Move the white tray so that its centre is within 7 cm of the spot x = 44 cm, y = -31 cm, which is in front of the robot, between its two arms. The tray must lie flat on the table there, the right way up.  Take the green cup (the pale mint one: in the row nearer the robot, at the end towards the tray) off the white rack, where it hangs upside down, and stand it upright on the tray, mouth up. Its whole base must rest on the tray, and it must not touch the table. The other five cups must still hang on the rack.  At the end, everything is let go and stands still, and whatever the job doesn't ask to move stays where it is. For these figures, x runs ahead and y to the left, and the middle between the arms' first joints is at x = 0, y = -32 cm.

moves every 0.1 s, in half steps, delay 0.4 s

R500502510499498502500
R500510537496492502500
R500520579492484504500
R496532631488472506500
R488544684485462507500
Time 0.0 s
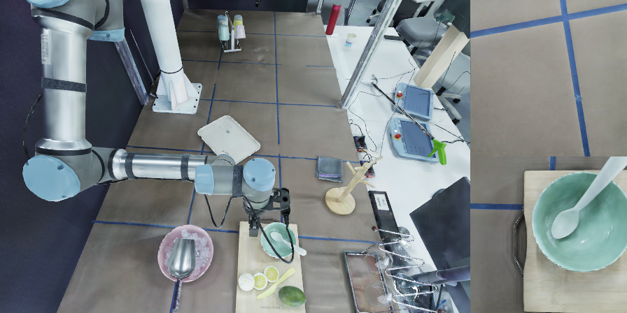C555 R515705322501600501494501400087 L540707736489599506476503403087

R473550735484452508500
R475540694486460505500
R456540725489456505500
R435536749490450503500
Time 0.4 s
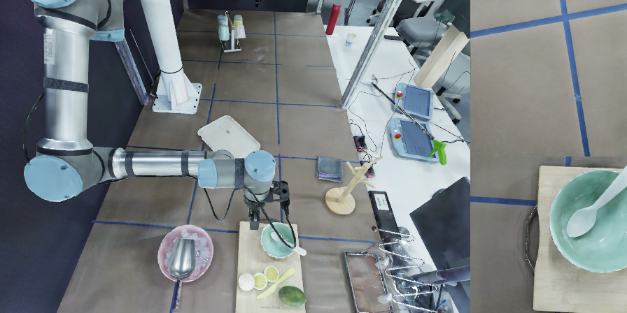C555 R515708330499600498500498400087 L540707736489599506476503403087

R442526703494460501500
R418520732497454500500
R395512750503452500500
R410506702503462500500
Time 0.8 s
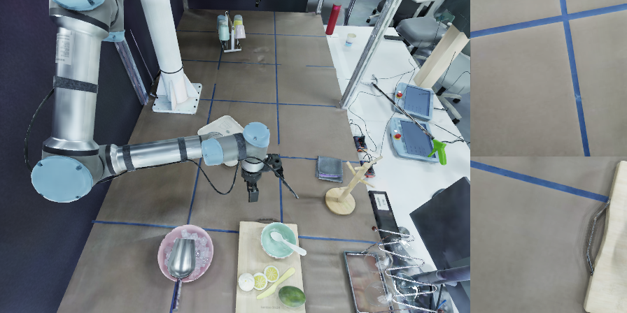C555 R511714359497600491520492402087 L540707736489599506476503403087

R389496721507460500500
R373486722511460498500
R396484674510468500500
R386476674513468499500
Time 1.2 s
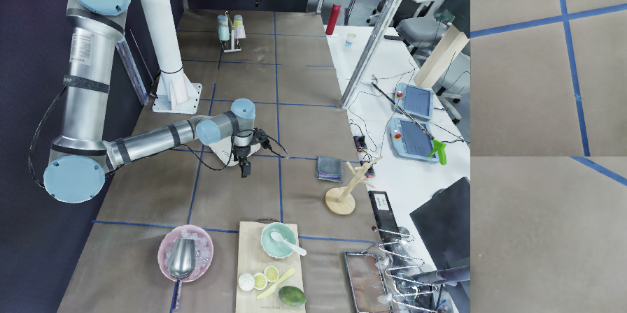C555 R503716383498599489536491407087 L540707736489599506476503403087

R386468660514472501500
R393466644514474501500
R411470616513480499500
R438476579510486500500
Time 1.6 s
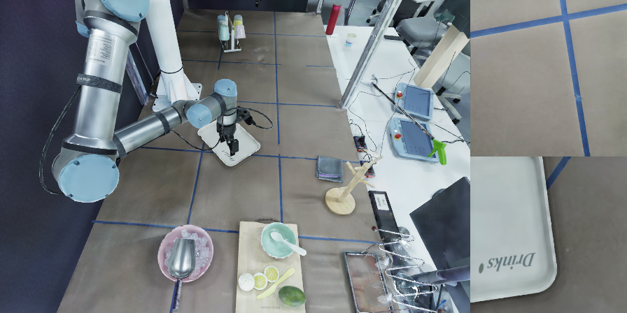C555 R489716408500600492551494414087 L540707736489599506476503403087

R463484547507492500500
R480490525
R491494513
R495496506
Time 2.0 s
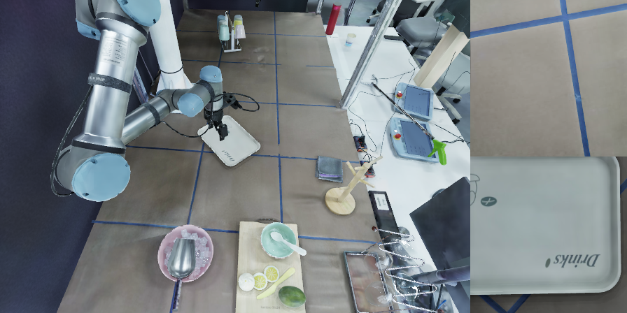C555 R477712425500600498560498420087 L540707736489599506476503403087

R498498503
hold
hold
L501498486502504501500
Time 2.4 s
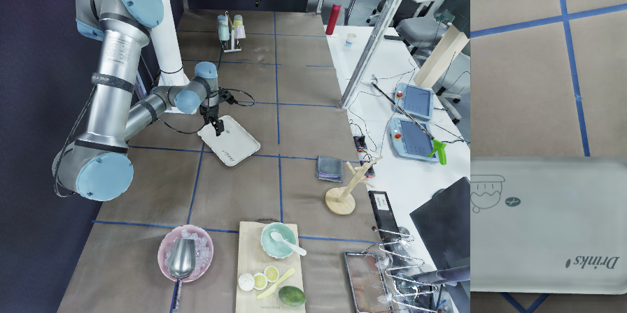C555 R474711429500600500562500421087 L540707736489599506476503403087

L503490448506518505500
L502480388513538509500
L494466318520562517500
L474452254525584520500
L473458292521572518500
L442446263522584521500
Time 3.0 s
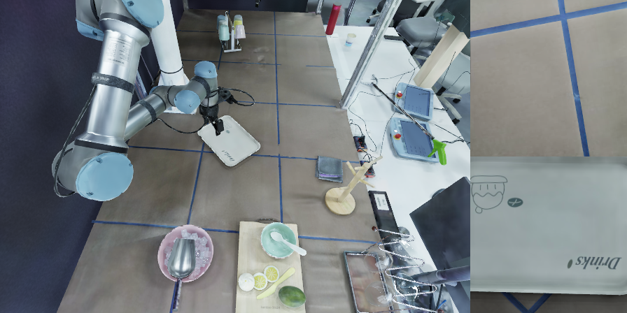C555 R473711430500600500562500421087 L540706734488599507474504403087

L408434248524596525500
L418444297519578519500
L386430286519590521500
L362418296518596523500
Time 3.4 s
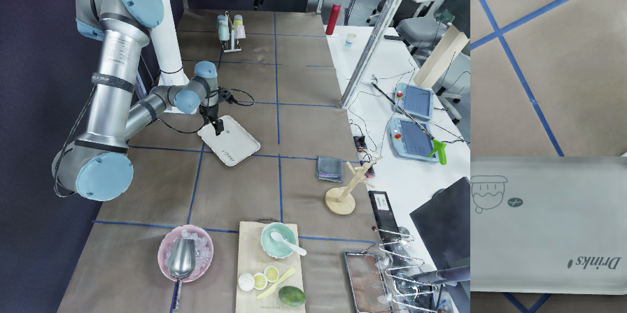C555 R473711430500600500562500421087 L539702710485597519448509415087

L384432344514578518500
L369422353513582519500
L369422378513580519500
L374422398511574518500
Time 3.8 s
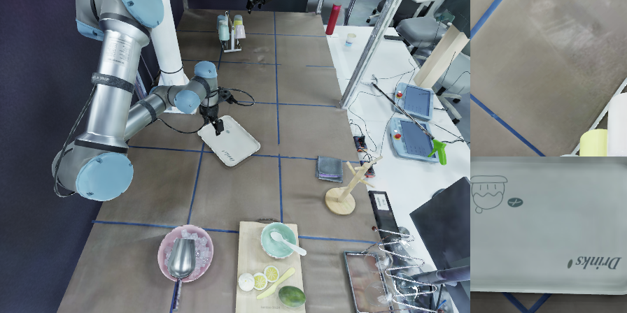C555 R473711430500600500562500421087 L528695683486593533421509440087

L396434425509562514500
L428454453506542509500
L457472474503526507500
L478484486500514503500
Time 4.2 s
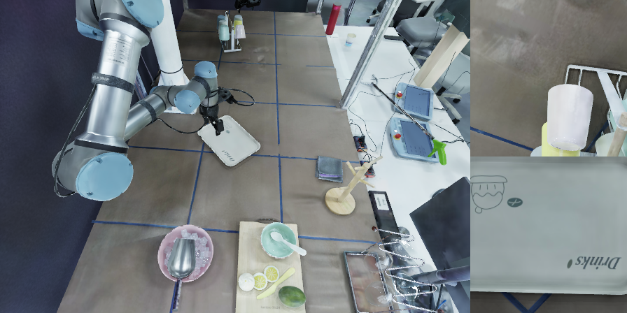C555 R473711430500600500562500421087 L513686664491590543405505471087

L490492493499506502500
L495496496
L497498498
hold
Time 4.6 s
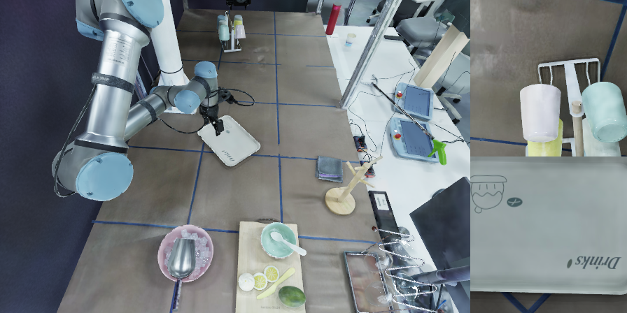C555 R473711430500600500562500421087 L503680657496588547400500491087

hold
hold
hold
hold
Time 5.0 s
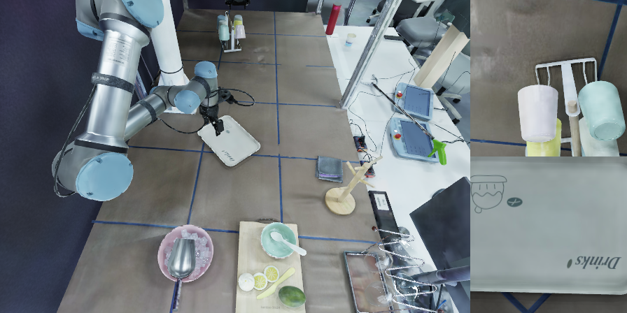C555 R473711430500600500562500421087 L502679657497588547400500493087

hold
R497508500 L492506501507506497500
R493518500 L482512504514510495500
R488526499 L475518507520514492500
R487530498 L471520509521514491500
R485534497 L469522509523516492500
R484536495 L466524510524518490500
R484538495 L464524509524518490500
R485536494 L467524508523518489500
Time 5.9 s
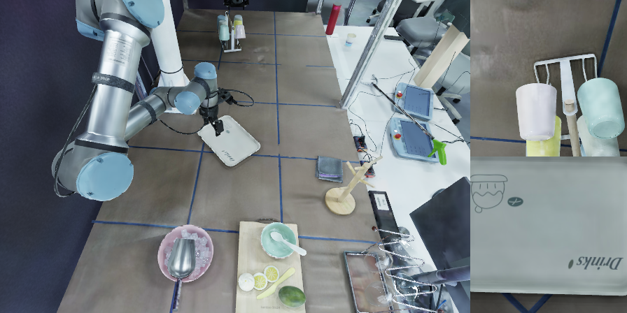C555 R473712430500600501562500422087 L500680657499586550400502496087

R485536494 L467524508523518489500
R485536494 L467524508524518490500
R485538494500502500500 L466526510524518490500
R485536497 L467524508523518492500
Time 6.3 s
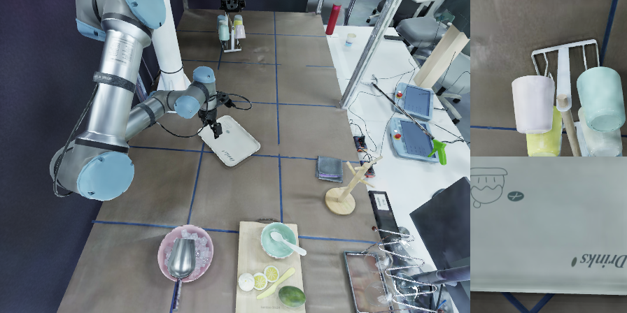C555 R471716430500600501562500422087 L496683658506581558400505503087

R485536497 L467526508524518490500
R485536497 L467526508524518490500
R485538497 L467528508524518490500
R486536495 L469526509523518489500
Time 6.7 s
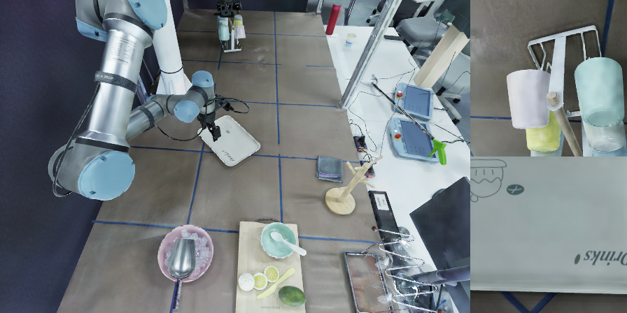C555 R470721429500600501562500421087 L492686659514575565401509511087

R486536495 L470528510524518490500
R486538495 L470530510524518490500
R486538495 L470530510524518490500
R486536495 L473530510524518490500
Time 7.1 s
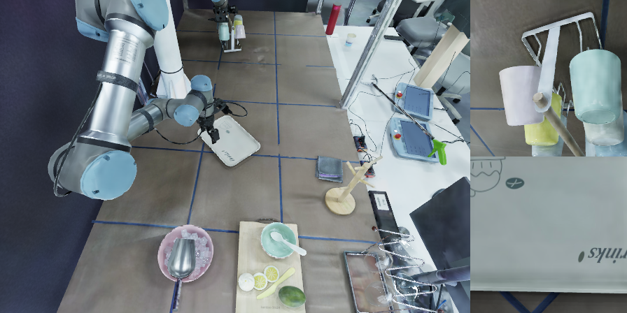C555 R468726429500600501561500421087 L487690660522566571403511520087

R486536495497502500500 L473530510524518490500
R486536495 L473532510524518490500
R486538495 L473534510524518490500
R487536498 L476532510524518490500
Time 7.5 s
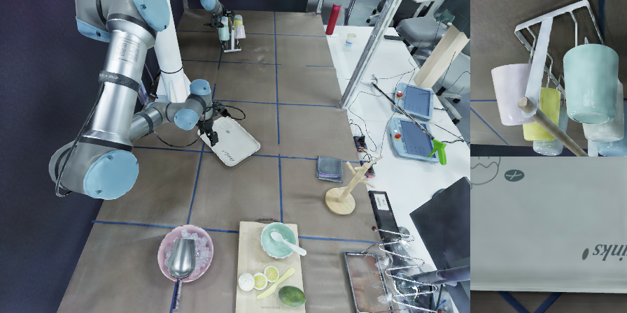C555 R466730429500600501561500421087 L483693661530558576405512529087

R487536498 L477534508524518490500
R488538499 L479536509524518490500
R488538499 L480536508524518490500
R488536499 L480536508524518490500
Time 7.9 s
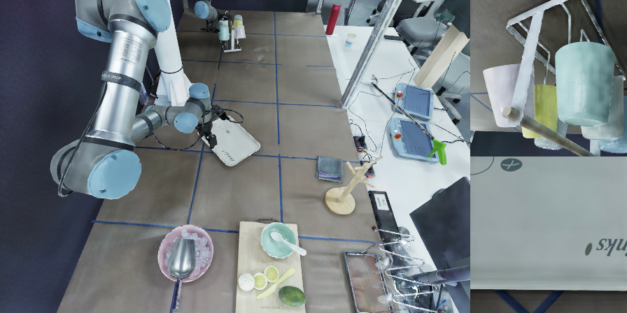C555 R465734428500600500561500421087 L480697662537550578407513536087

R488534499 L483536507521518491500
R490532500 L487534508520516492500
R491530499 L491532506517514493500
R493526500 L492528504517514493500
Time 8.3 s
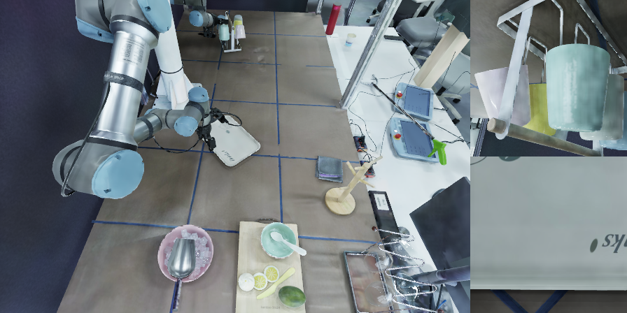C555 R464738428500600499561500421087 L478701663544541580411512543087

R493524500 L494526505515512493500
R493522500 L495524504515512493500
R494518501 L495520504511510495500
R496516499 L496518502511508495500
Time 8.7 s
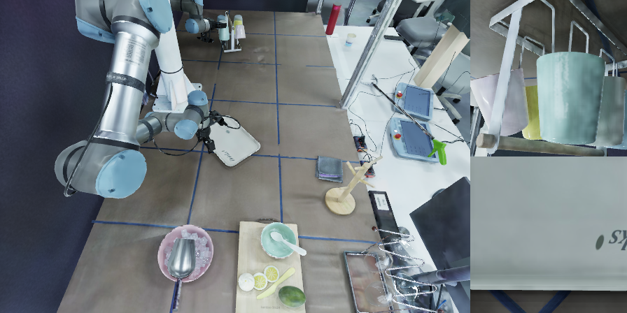C555 R462742427500600499561500421087 L476705664551532580414511550087

R496514499 L499516502510508497500
R497514500 L499516502510506497500
R497514500 L502514501508506496500
R497512500502502501500 L502514501508506496500
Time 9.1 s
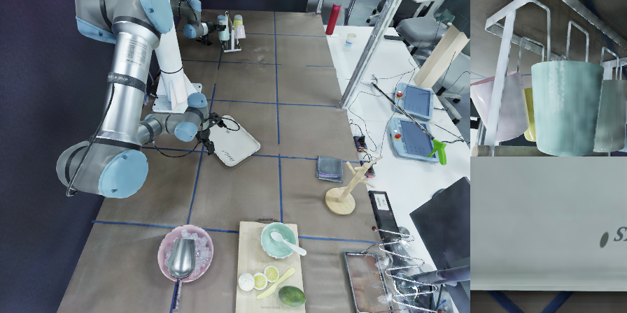C555 R462744427500600499561500421087 L475708665555526579417510555087

R497512500 L502512501507506497500
R497510500 L502512501507506497500
R497510500 L502510501507504497500
R497508500 L500510500507504497500
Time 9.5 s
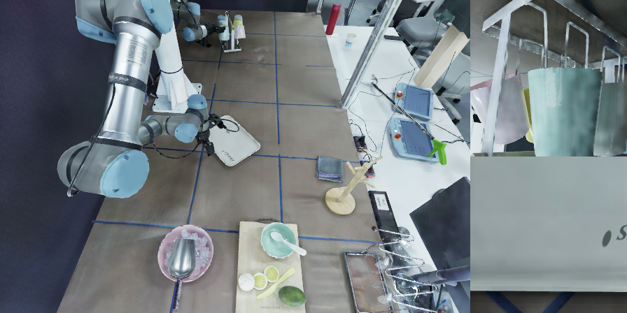C555 R461746427500600499561500421087 L475710665558522578419509558087

R497508500 L500508500504504498500
R496508502 L500508500504504498500
R497508500 L500508500
R497508500 L502508501504504498500
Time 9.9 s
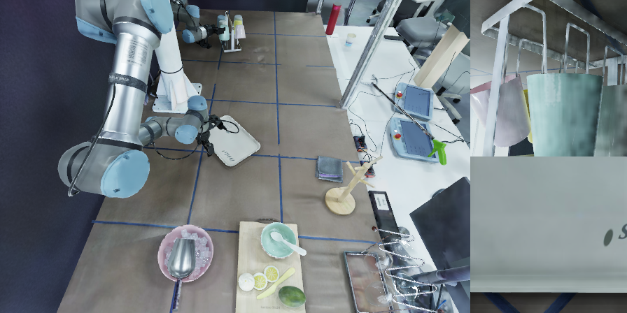C555 R461747427500600500560500420087 L475711666560520578420508559087

R497508500 L502508501504504498500
R497506500 L502508501506504499500
R497506500 L500508500506504499500
R497506500 L500508500506504499500
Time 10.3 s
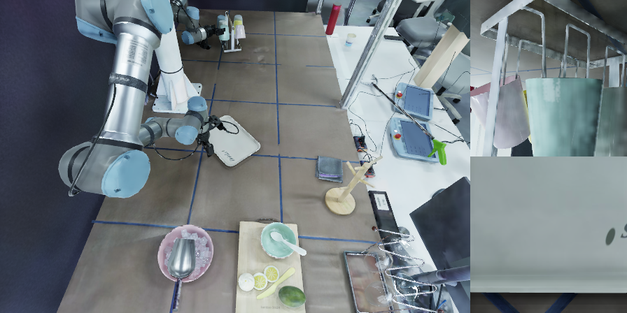C555 R461748427499600500560500420087 L475712666561518577421508560087

R497506500 L501506498504504498500
R499506502 L501506498
R499504502
hold
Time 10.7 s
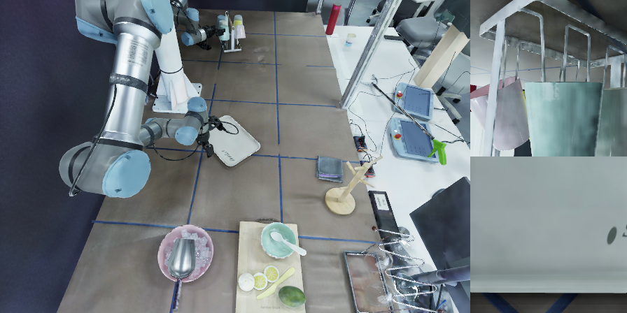C555 R461749427499600500560500420087 L475713666562517577422507562087

hold
hold
hold
hold
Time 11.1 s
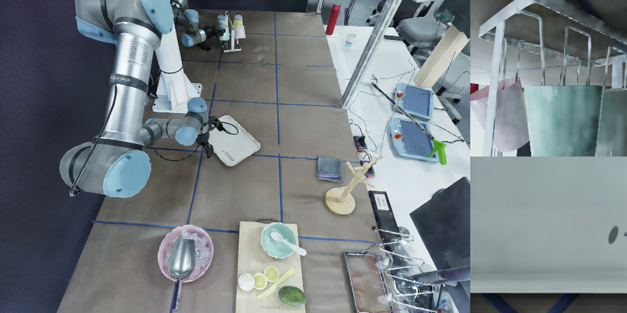C555 R461750427499600500560500420087 L475714666563515576422507563087

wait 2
R503510502 L504510505
R508520506 L506520509
R511530508 L509532511
R515536511 L513538517
R511530508 L511532515
R520522510 L513532517
R527512514500496500500 L514530518
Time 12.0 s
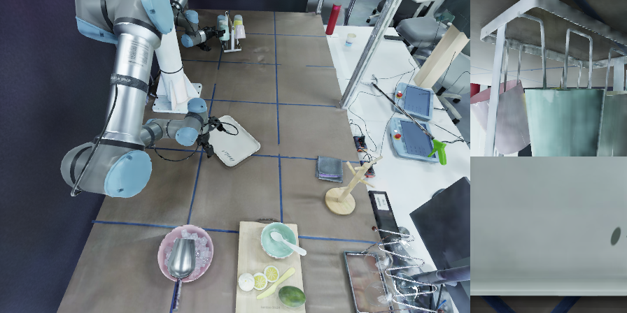C555 R461751428499600500560500420087 L475716666563515576423507563087

R534506517 L515532521
R540502519498494499500 L516534522
R540502519498494499500 L515532521
R543500516498490499500 L516530522
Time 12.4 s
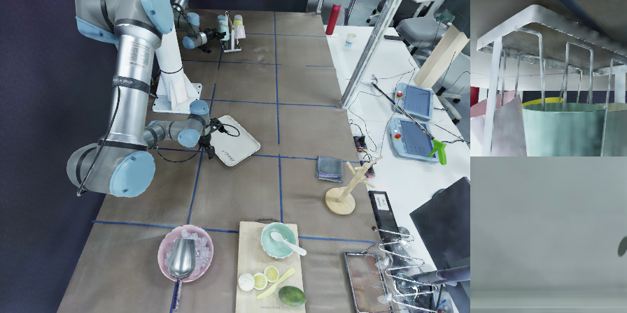C555 R463755429499600500560501420087 L477720668563515576423507563087

R544500515500488500500 L518528523
R545500516500484500500 L520528524
R547500514500484500500 L520528527
R544500515500484500500 L520526527
